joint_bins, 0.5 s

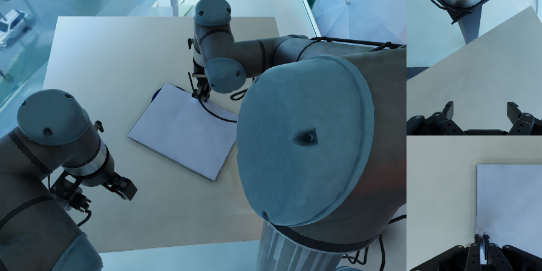R joints 95 -66 108 -131 -90 -51, 553 -100 38, 0 0 -100, -83 55 0, 9. L joints 39 -115 141 -116 -90 -17, 276 152 119, 0 0 -100, 55 83 0, 87. Camera 69 -4 753, 44 -10 -89, -11 -99 5

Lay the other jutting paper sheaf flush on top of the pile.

128 128 128 128 128 128 1 128 128 128 128 128 128 255
